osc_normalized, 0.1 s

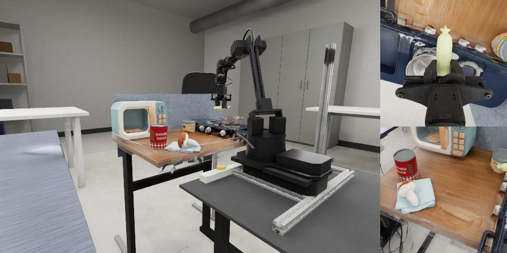R 350 -170 139, 1 -1 -100, 93 37 1, 22. Camera -323 506 208, 79 -59 -17, -60 -80 1

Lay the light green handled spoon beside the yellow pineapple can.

[0.050, 0.150, -0.036, 0.002, 0.001, 0.165, 1.00]
